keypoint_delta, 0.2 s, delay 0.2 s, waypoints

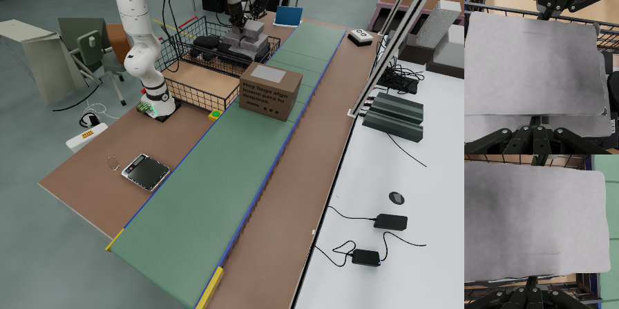R 49 584 1384, 27 96 8, 85 -20 -48, 0. L 128 585 1508, -38 89 -23, -85 -24 47, 0. Camera 872, -1 80 60, 100 1 0

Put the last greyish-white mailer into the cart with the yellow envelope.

R487520535505498504505498504 L481520524503499493495496497
